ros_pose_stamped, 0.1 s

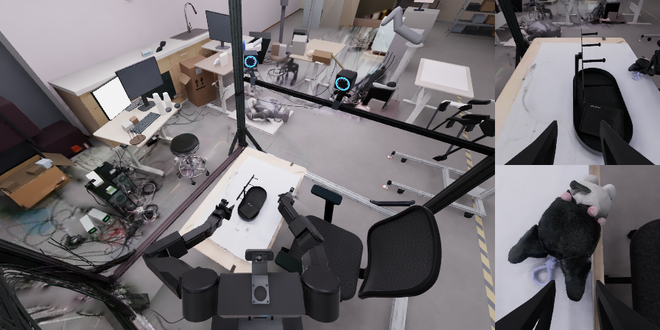R 621 -226 42, 49 -18 -86, -50 -86 -10, 38. L 506 155 209, 82 -46 -34, -49 -87 0, 40. Camera -102 25 1276, 66 2 -75, 0 -100 -2
right_pose: {position: {x: 0.6206, y: -0.2260, z: 0.0421}, orientation: {x: 0.927, y: -0.263, z: 0.268, w: 0.019}}
right_gripper: {position: 0.0383}
left_pose: {position: {x: 0.5057, y: 0.1550, z: 0.2095}, orientation: {x: 0.793, y: -0.207, z: 0.554, w: 0.146}}
left_gripper: {position: 0.0399}

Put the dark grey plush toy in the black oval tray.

right_pose: {position: {x: 0.6242, y: -0.2306, z: 0.0303}, orientation: {x: 0.926, y: -0.269, z: 0.264, w: 0.022}}
right_gripper: {position: 0.0336}
left_pose: {position: {x: 0.5057, y: 0.1550, z: 0.2094}, orientation: {x: 0.793, y: -0.207, z: 0.554, w: 0.146}}
left_gripper: {position: 0.0393}
